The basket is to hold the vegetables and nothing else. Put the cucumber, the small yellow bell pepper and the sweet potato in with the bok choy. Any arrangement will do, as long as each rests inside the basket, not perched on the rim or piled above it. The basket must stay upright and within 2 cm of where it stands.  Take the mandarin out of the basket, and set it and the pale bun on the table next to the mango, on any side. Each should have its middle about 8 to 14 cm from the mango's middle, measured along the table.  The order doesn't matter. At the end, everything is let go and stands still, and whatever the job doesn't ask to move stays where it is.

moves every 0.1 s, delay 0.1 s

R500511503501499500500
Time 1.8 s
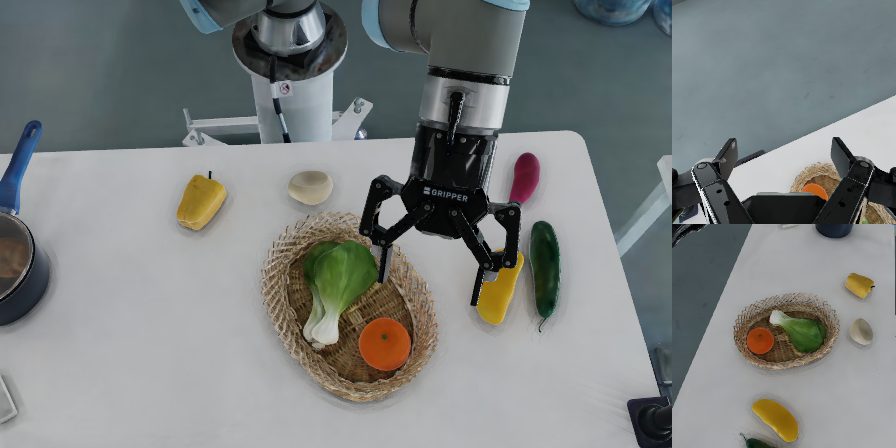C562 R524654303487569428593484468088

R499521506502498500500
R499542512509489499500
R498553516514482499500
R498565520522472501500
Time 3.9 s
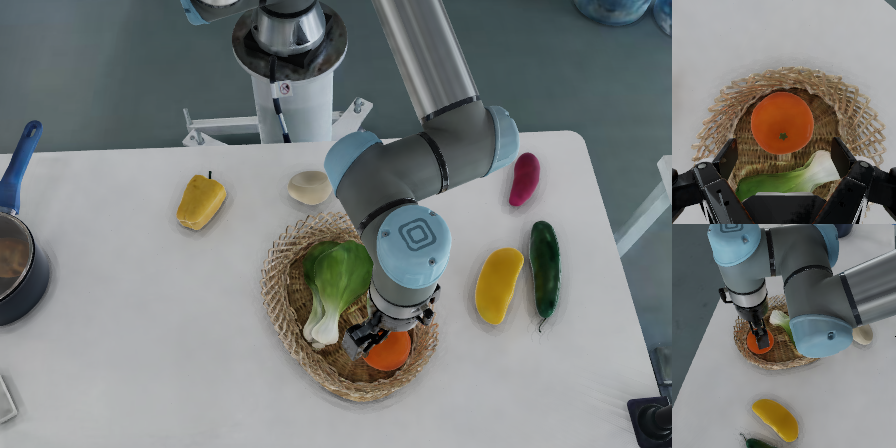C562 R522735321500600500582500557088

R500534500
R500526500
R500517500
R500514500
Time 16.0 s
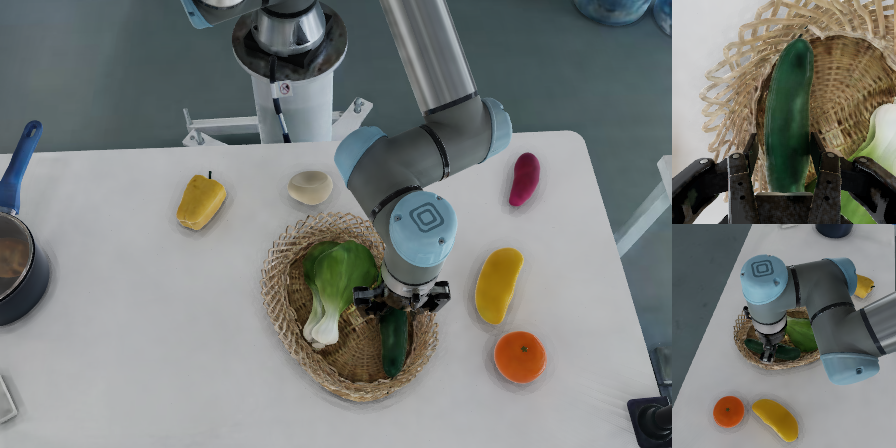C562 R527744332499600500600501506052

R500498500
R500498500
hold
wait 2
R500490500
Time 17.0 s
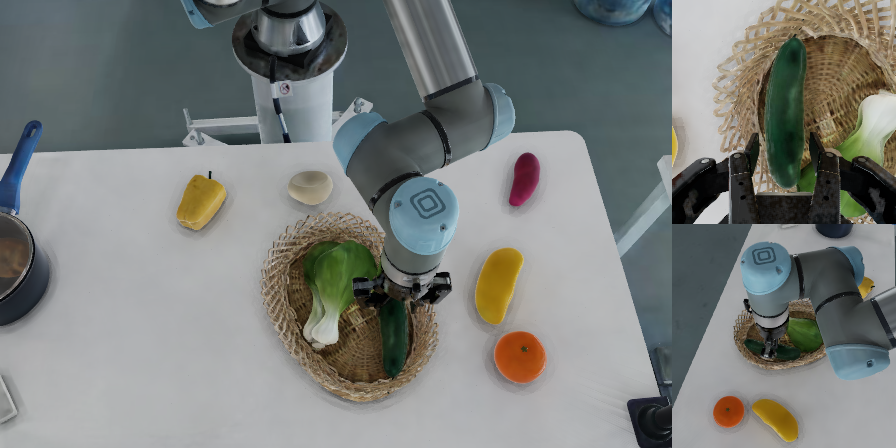C562 R525736335500600500600500505051

R467481558500522500500
R462492565500529500537
R462495566500530499537
R461499566500531500534
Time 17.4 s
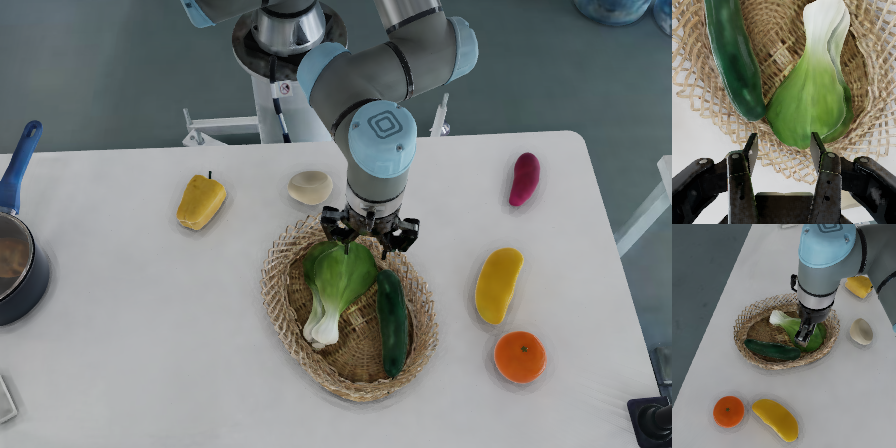C562 R512730360500600500596500473066

R462500566500531500522
R463502563500528500510
R465503561500525500500
R473507547500515500500
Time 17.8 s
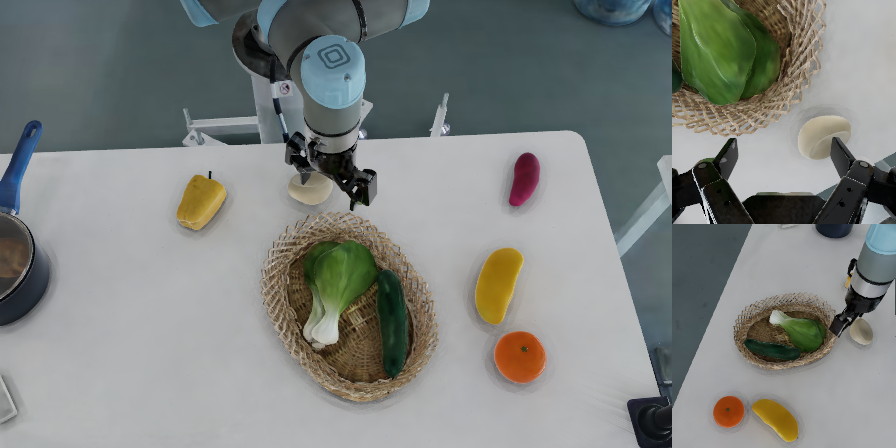C562 R500730381500600500583501444088

R481508534499508500500
R491507515
R496502506
hold
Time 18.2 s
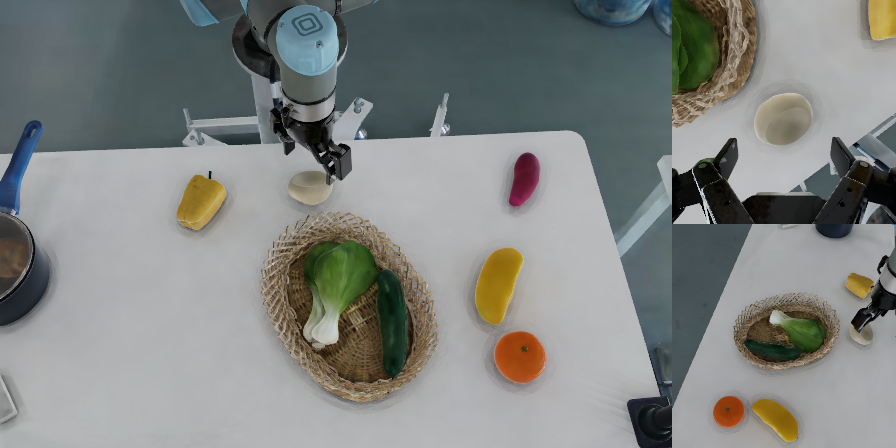C562 R493732392500600500576500435088

hold
R500511500500504500500
R500521500500508500500
R500534500501508500500
R500539500501504500500
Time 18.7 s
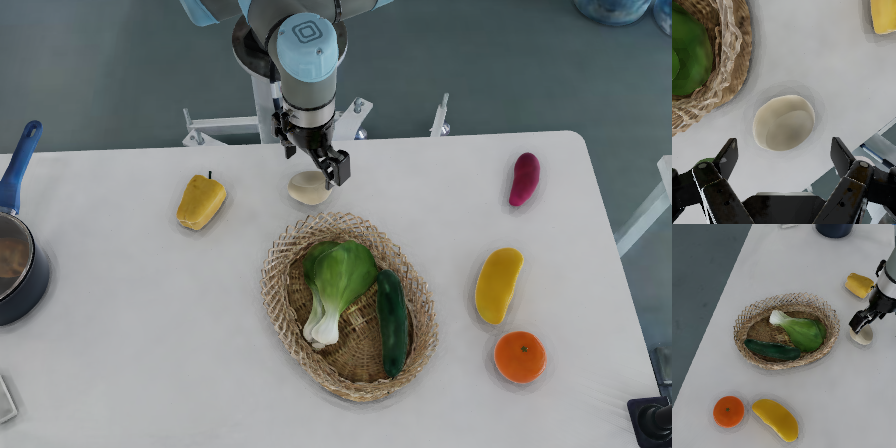C562 R494737392500600499572500431088

R500535500
R500527501
R500518500
R500515501
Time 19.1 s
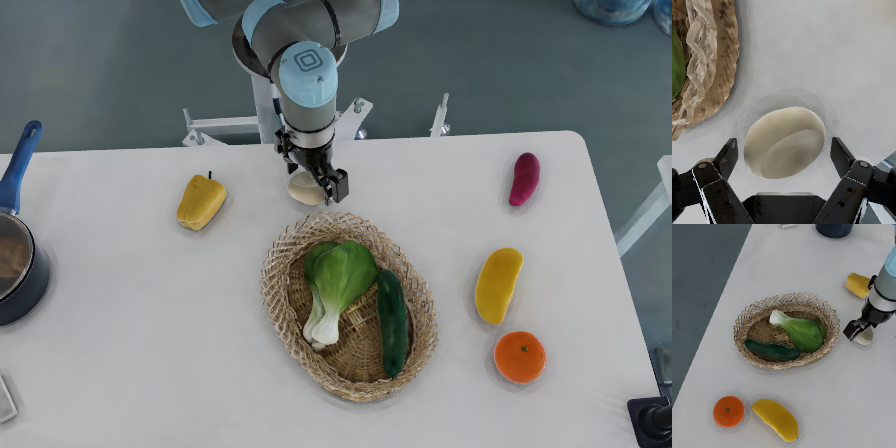C562 R494748392500600500571500429088

R500508500500500500460
R500503501500500500460
R500500500500500500460
R500500500500500500460
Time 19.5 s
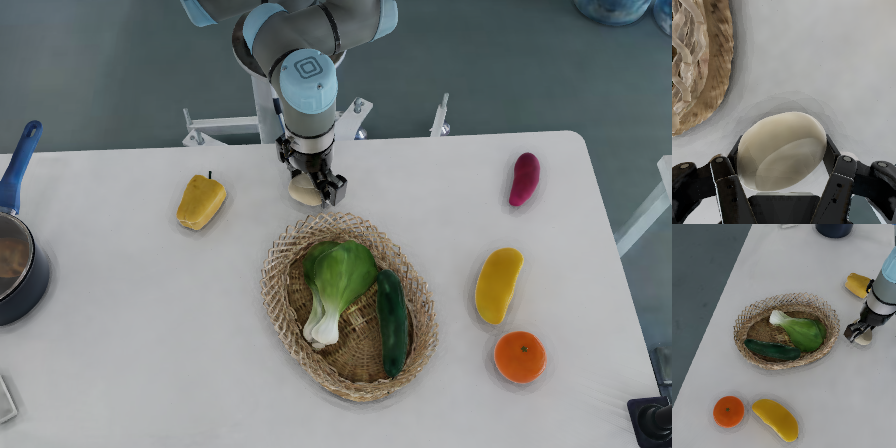C562 R494751392500600500571500429072

R500500500500500500460
R500500500500500500460
R500491500
R500482500
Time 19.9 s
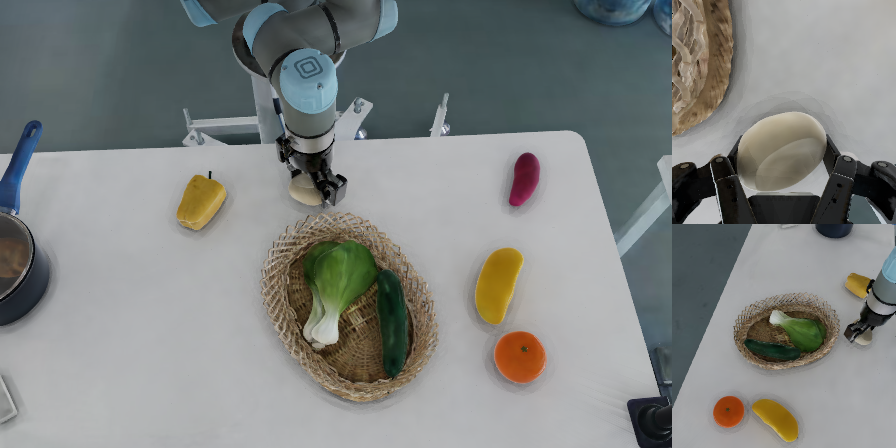C562 R494751392500600500571500429072

R515469495
R529464491500498500490
R552470485500492500490
R564481482500485500490
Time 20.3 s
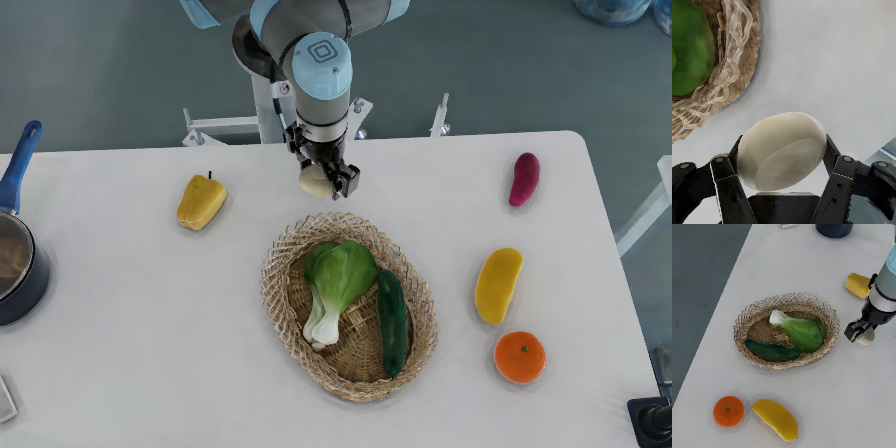C562 R502739390500600500573500432072

R573492479500481500490
R573496479500480500490
R573500479500480500490
R573502479500480500490
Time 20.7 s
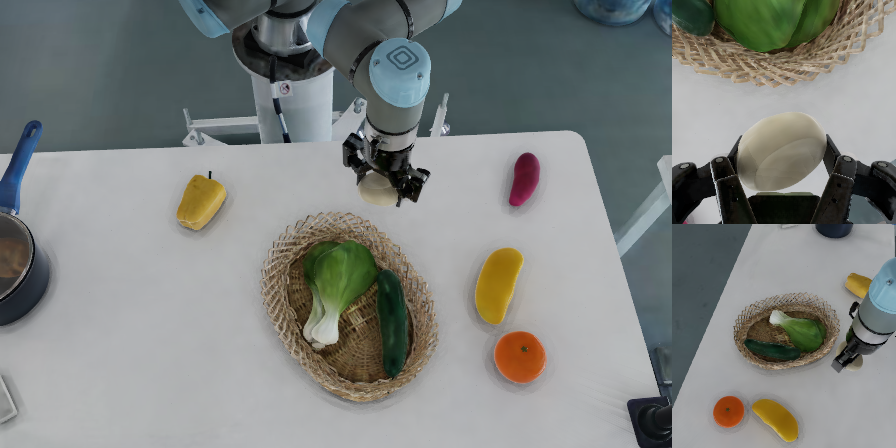C562 R526736382500600500586500449072

R570504480500482500490
R568505481500484500490
R552508486500490500490
R537510489500495500490
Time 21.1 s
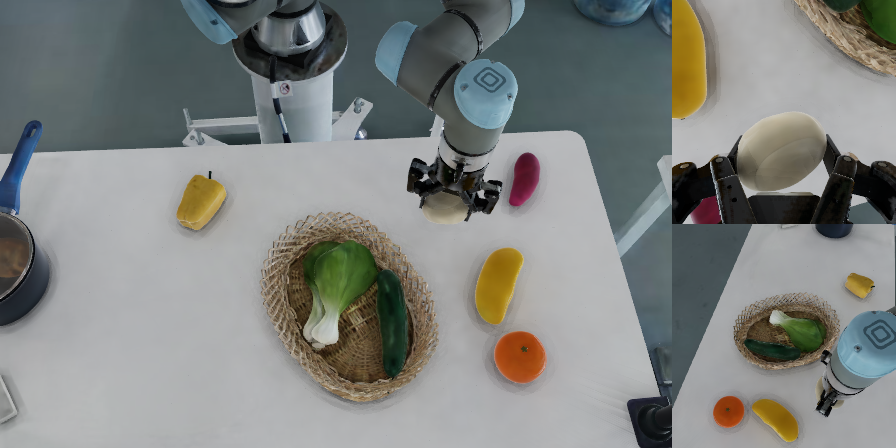C562 R551737375500600500595500469072

R516508495
R508504497
hold
hold
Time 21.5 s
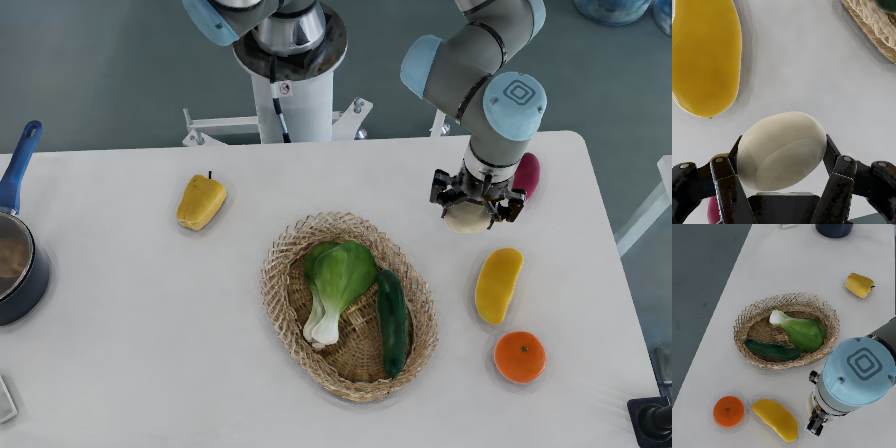C562 R558739373500600500596500471072

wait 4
R500509500
R500518500
R499524501
R499522501
R499517501
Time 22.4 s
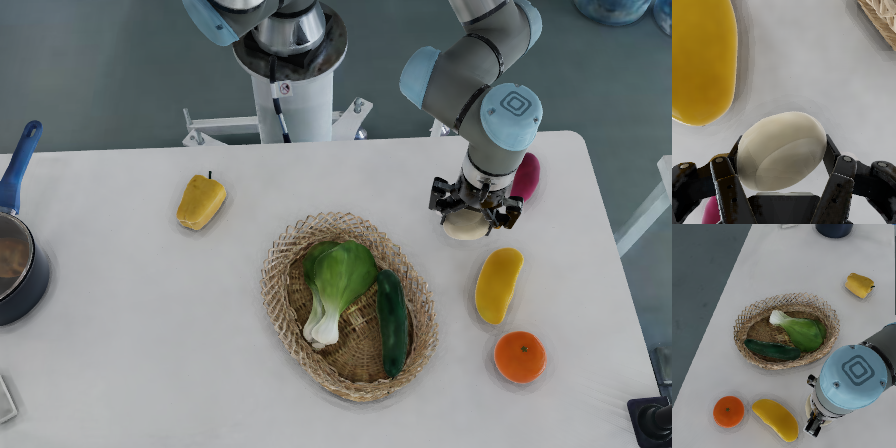C562 R558746372500600499596500471072

R499513501
R499507501
R499503501
hold
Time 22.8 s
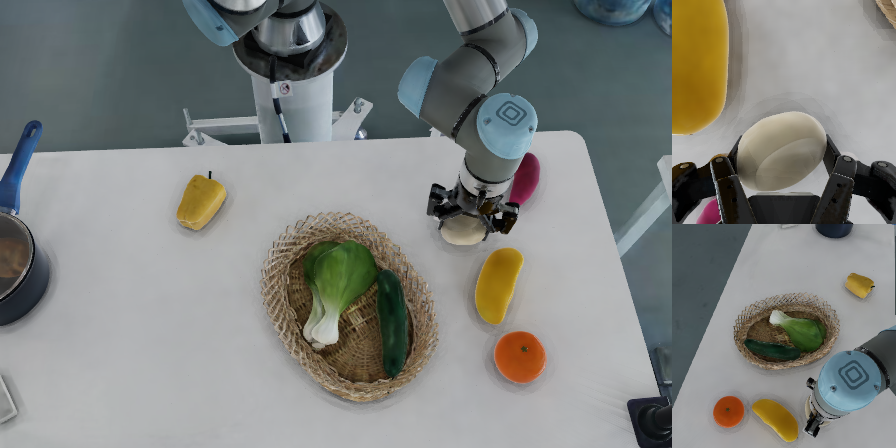C562 R558749373500600499596500471072

hold
R500500500501500500517
R500498500501500500517
R500498500500500500517
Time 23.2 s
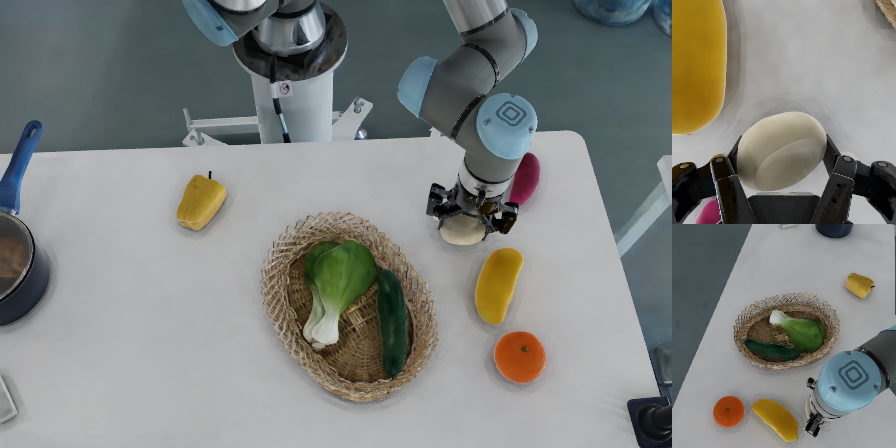C562 R558749373500600500596500471075

R500499500500500500510
hold
hold
hold
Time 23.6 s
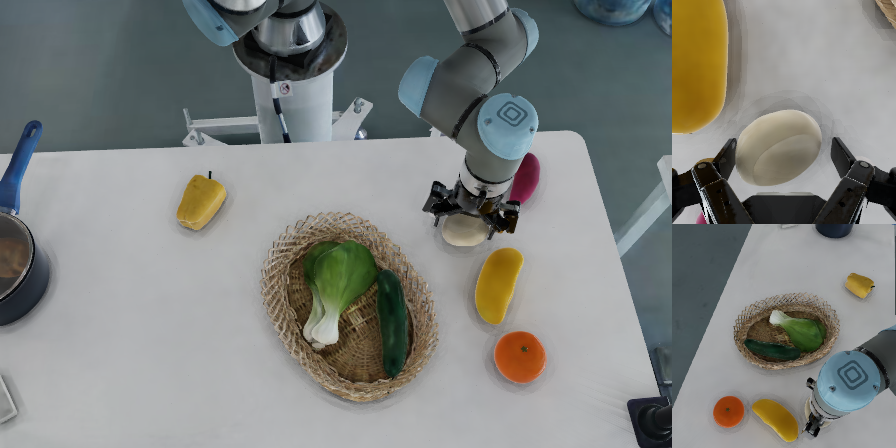C562 R558749373500600500596500471088

R500490499
R500480499
R512465510
R524458521
R543466538499498500500
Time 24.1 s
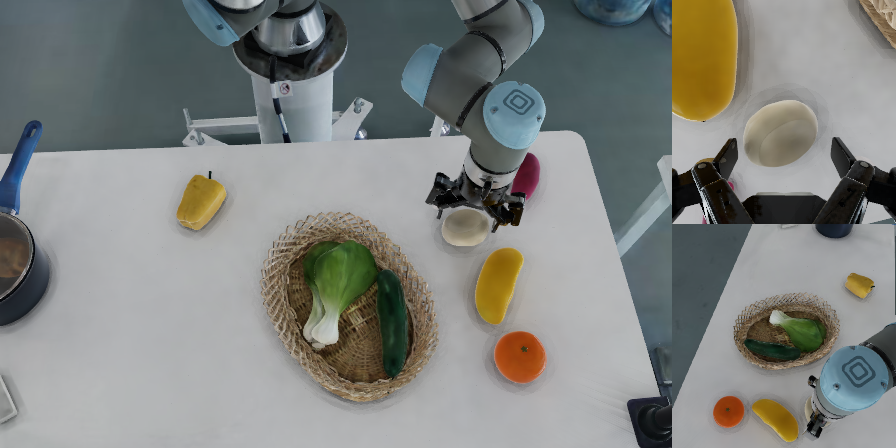C562 R560741375500600500596500471088

R553481546499497500500
R558496552500496500500
R556500551
R544506539
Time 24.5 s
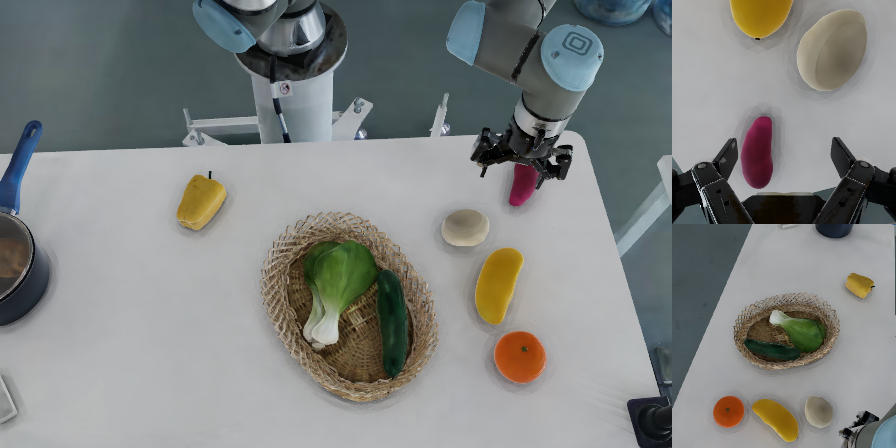C562 R581735393500600500597500475088

R532511528500499500500
R515508512
R507503506
hold
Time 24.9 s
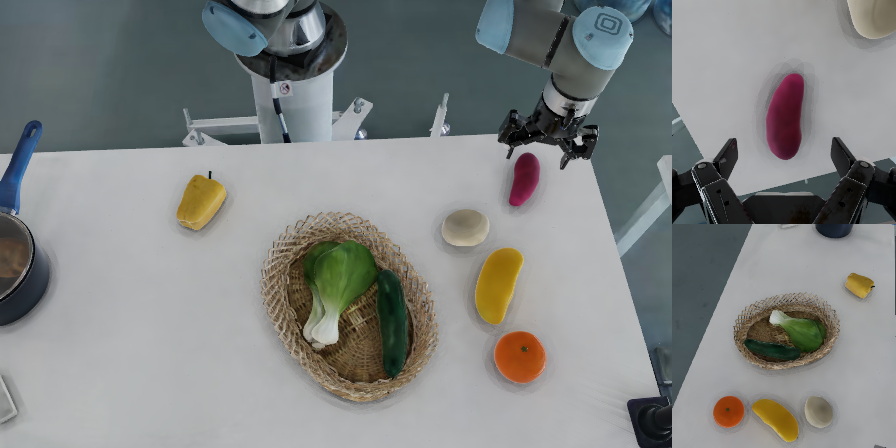C562 R590737400500600500597500476088

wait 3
R500512500
R500524500
R500531500
R499528500
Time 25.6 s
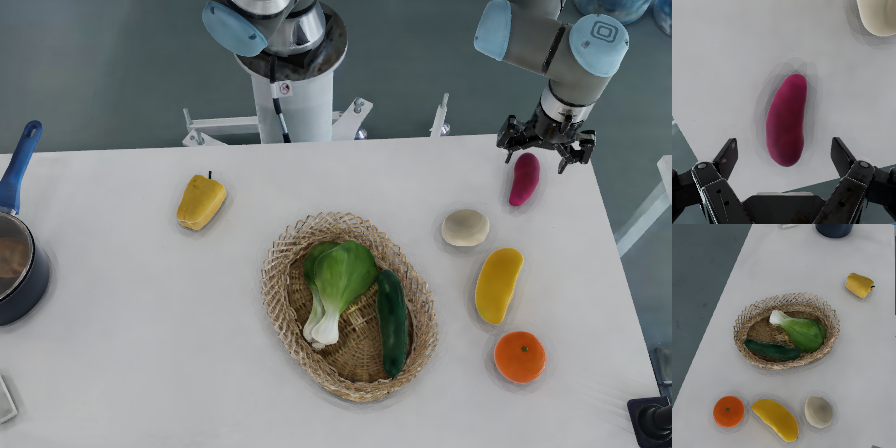C562 R590744400500600500597500476088

R499522500
R499518500
R500509500500500500460
R500503500500500500460
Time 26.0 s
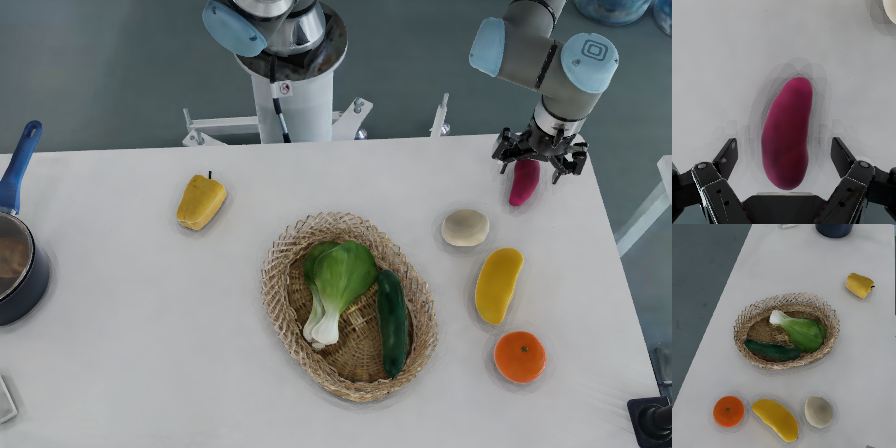C562 R590750400500600500597500476087

R500499500500500500460
R499500500500500500460
R500499500500500500460
R500499500500500500460
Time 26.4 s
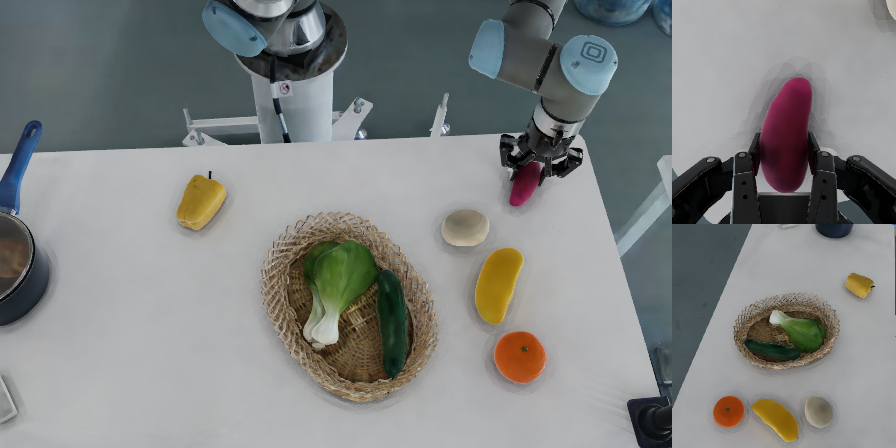C562 R590750400500600500597500476044

R500499500500500500460
R500499500500500500460
R500490500500500500460
R500482500
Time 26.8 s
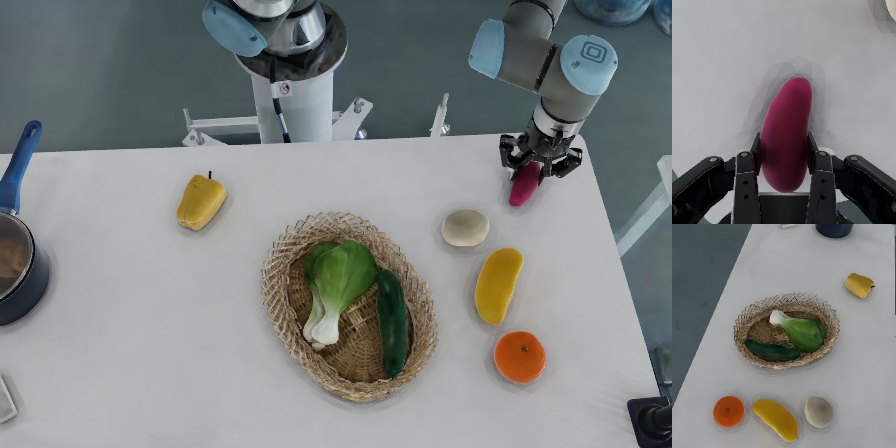C562 R589750400500600500597500476042

R494463496
R487452492
R468449480500497500490
R454457472500494500490
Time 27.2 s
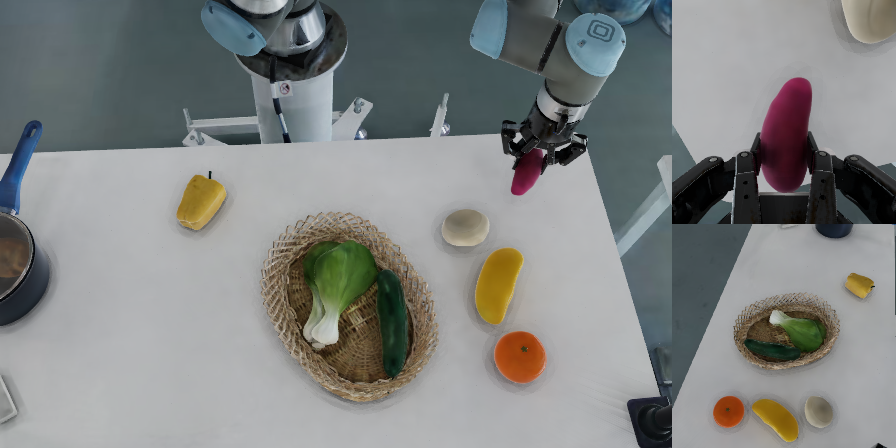C562 R586737398499600500597501476042

R440470464500491500490
R437479463499490500490
R434489461499489500490
R434492462500489500490
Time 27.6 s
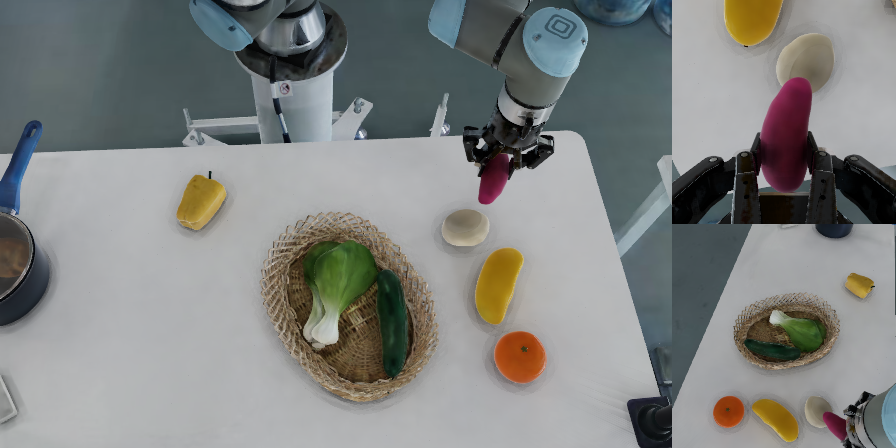C562 R565726386500600500599500487042

R433497462500489500490
R434498462500489500490
R434500461500488500490
R434499461500488500490
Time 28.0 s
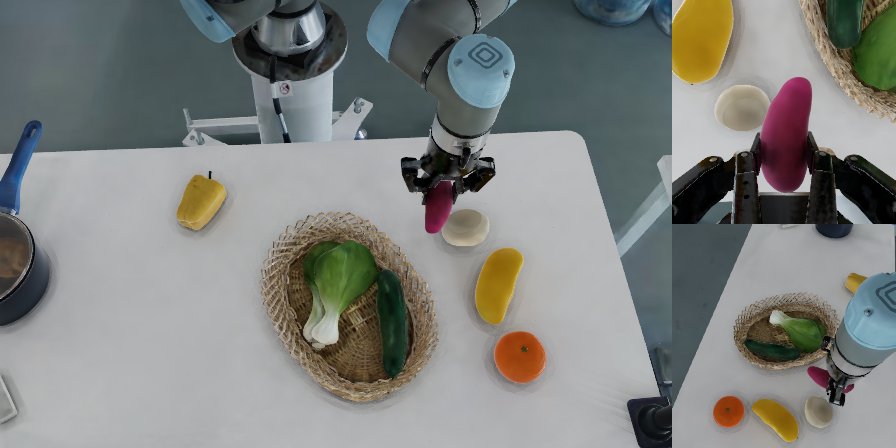C562 R541725373500600500600500502042

R434501461500489500490
R434502461500489500490
R434504461500489500490
R433506462500489500490
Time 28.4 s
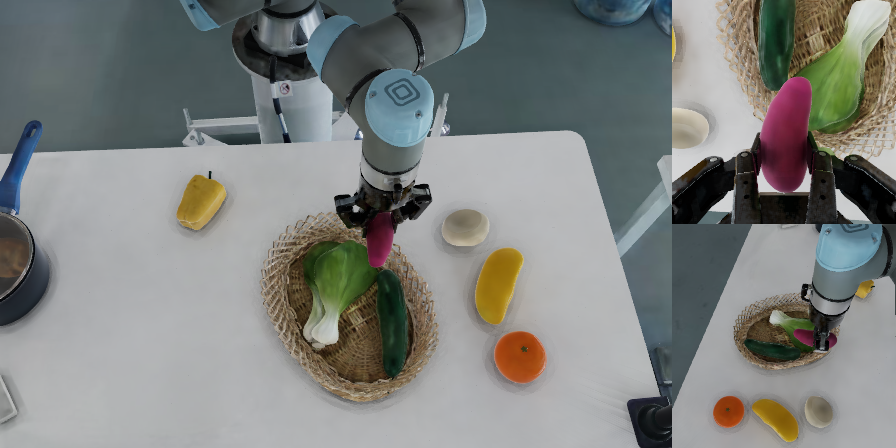C562 R517725359500600500599500516042

R436510463500492500490
R440513464500494500490
R457518474500497500490
R471520483
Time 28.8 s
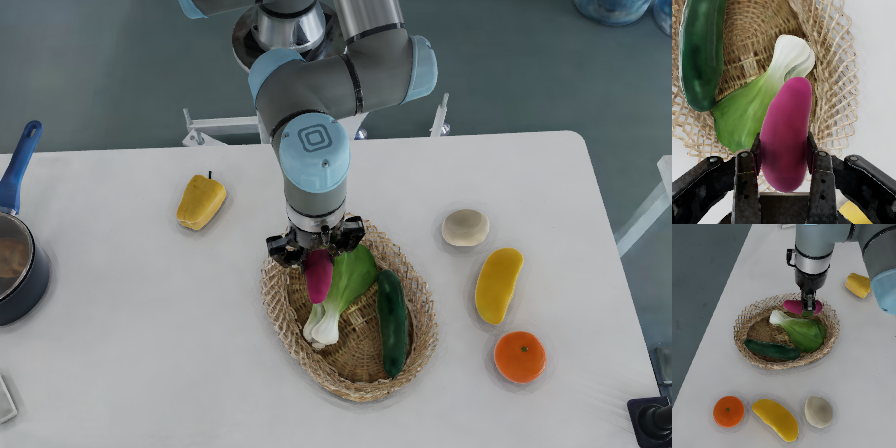C562 R492729345500600500596500527042

R488514493
R494506497
hold
hold
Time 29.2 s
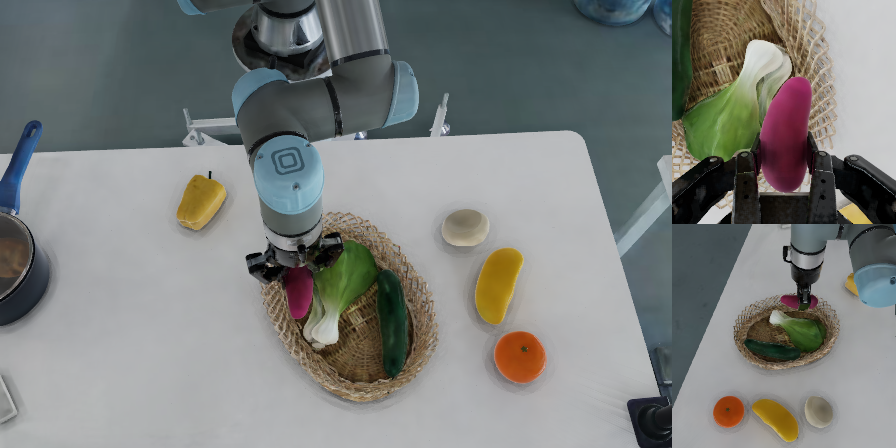C562 R489733343500600500596500527042

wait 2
R499510500
R499519500
R500524501
R500522501
R500517501
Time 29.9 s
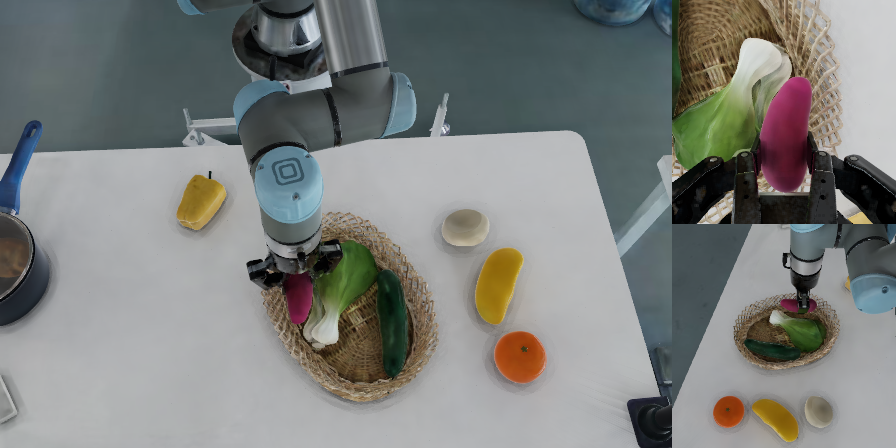C562 R489739343500600500596500527042

R500513500
R500507500
R500503501
hold
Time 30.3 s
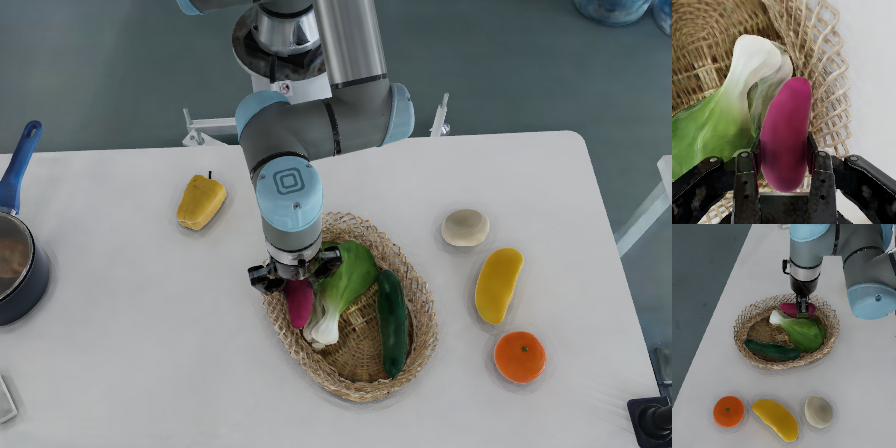C562 R489743343500600500596500527042

hold
hold
hold
R500499499500500500514
R500498499500500500509
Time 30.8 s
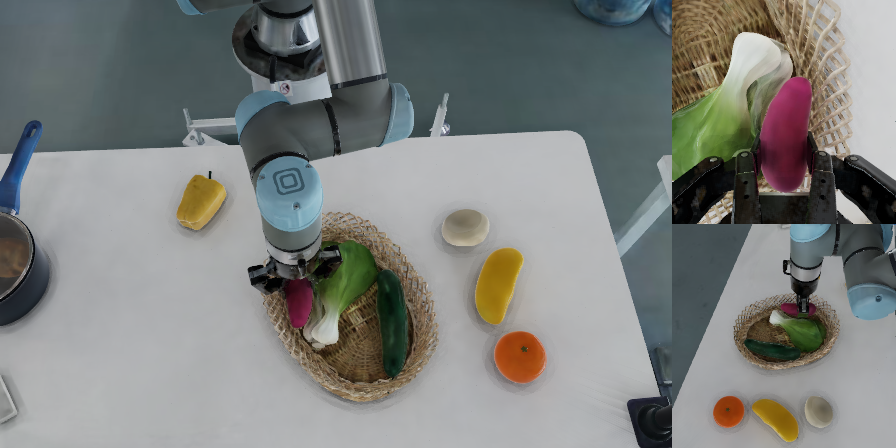C562 R489743343500600500596500527042

R500498499500500500509
hold
hold
hold
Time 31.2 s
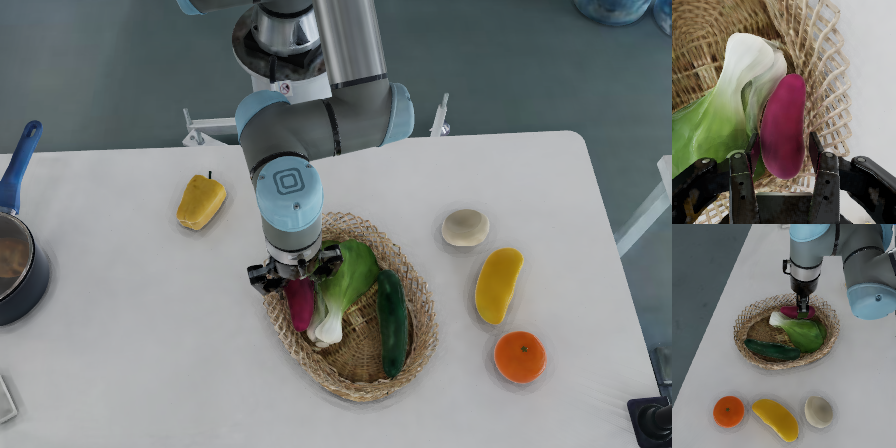C562 R489743343500600500596500527050

hold
R499489500
R499480500
R485471515500503500500
R470472530500506500500
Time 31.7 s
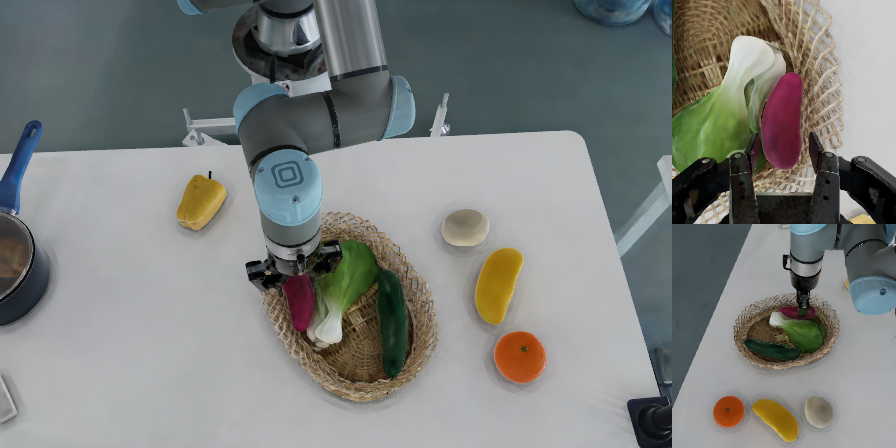C562 R488738343500600500596500526050

R452479547500517500500
R446489552500526500500
R443497557500533500538
R443499557500533500538
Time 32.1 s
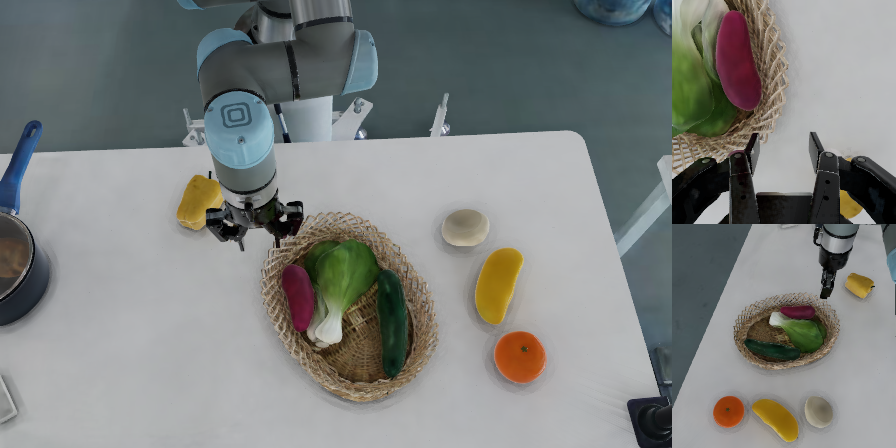C562 R469731362500600500600500498052

R444502555500531500535
R445504553500529500523
R459508541500519500511
R470510530500510500500
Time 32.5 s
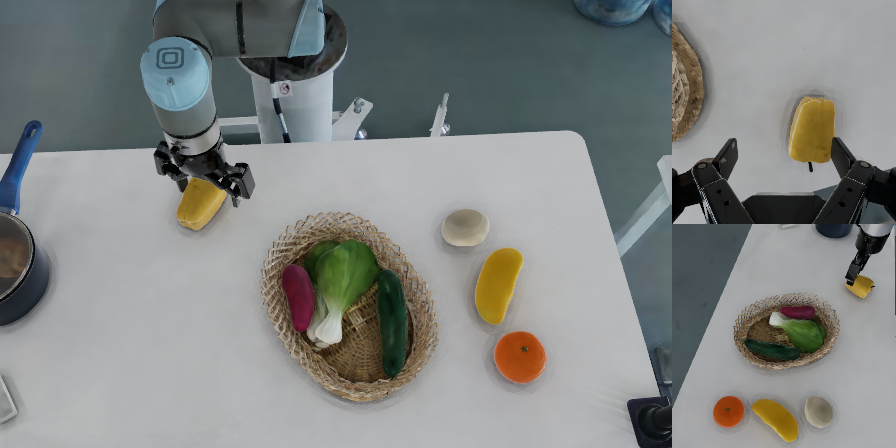C562 R452732380500600500594500466088

R486508514
R494503506
hold
hold
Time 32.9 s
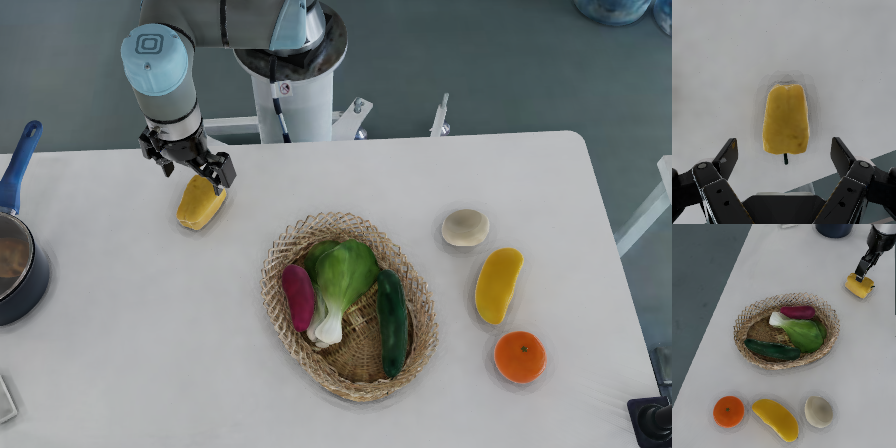C562 R446734385500600500592500461088

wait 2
R500514501
R500528501
R500536501
R500534500
R500526500
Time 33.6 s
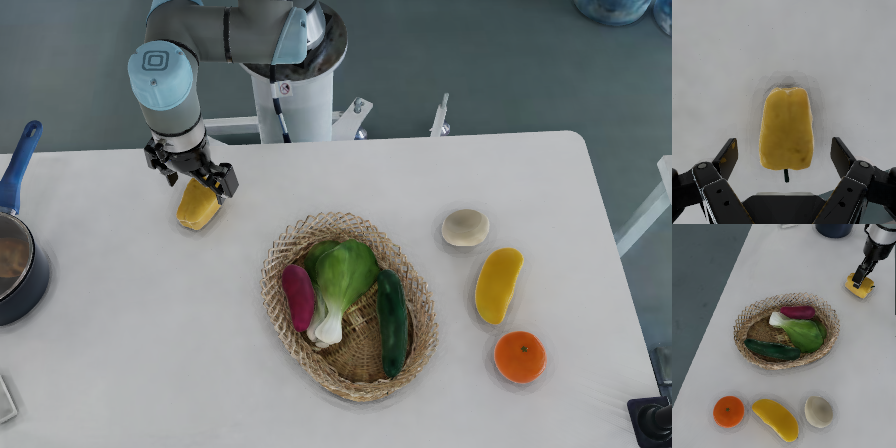C562 R447743386500600500592500461088

R500520500
R500509501500500500460
R500504501500500500460
R500500500500500500460
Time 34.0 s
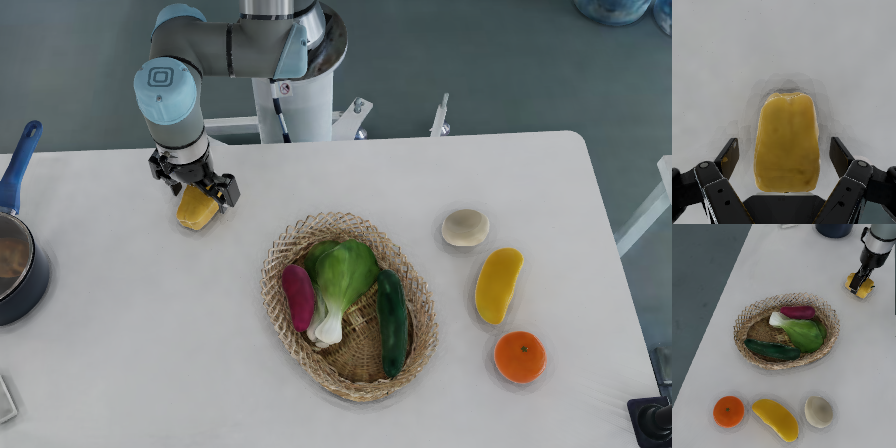C562 R447749386500600500592500461070

R500500499500500500460
R500500499500500500460
R500500500500500500460
R500500500500500500460
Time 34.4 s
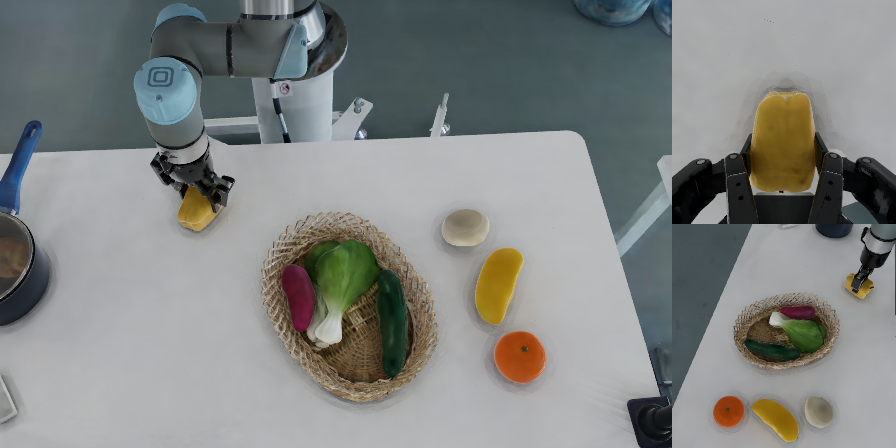C562 R447749386500600500592500461056

R500492500500500500460
R500483500
R504465495
R508454491500498500490
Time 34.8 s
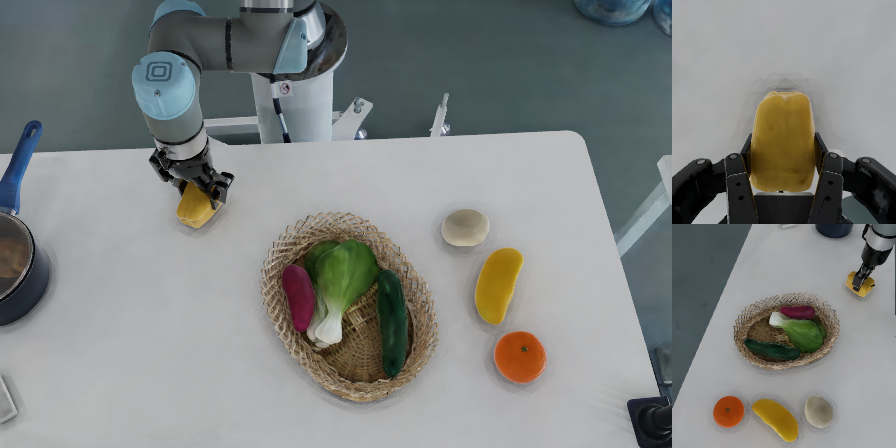C562 R447745386500600500592500461056

R523450476500490500490
R534455465500483500490
R545467454500475500490
R547477452500470500490
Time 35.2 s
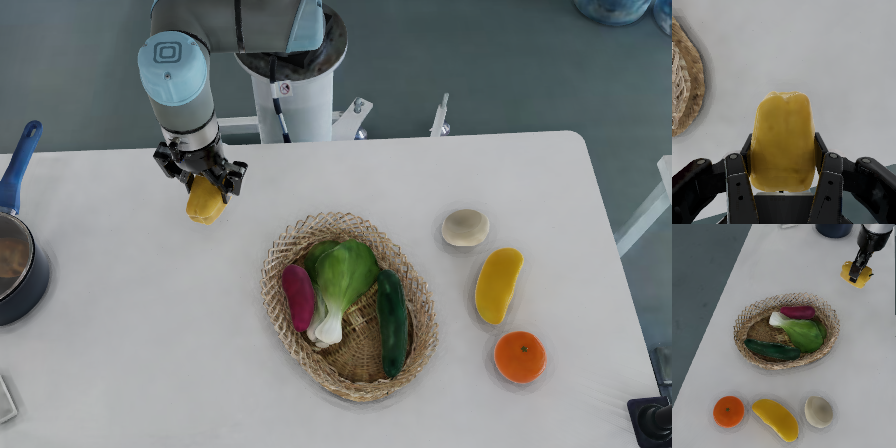C562 R455728376500600500597500474056

R550488449500467500490
R551492448500467500490
R552497447500467500490
R552499448500467500490
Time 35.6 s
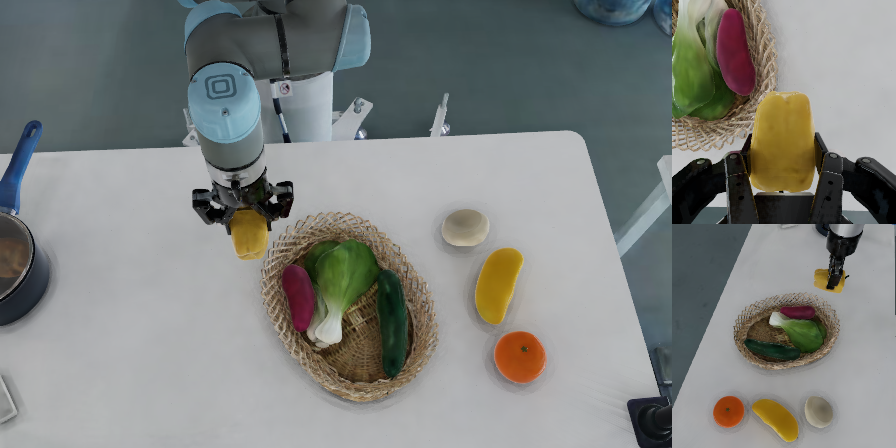C562 R473722357500600500599500515056

R551502448500467500490
R551504448501467500490
R551507448501467500490
R551509448500468500490
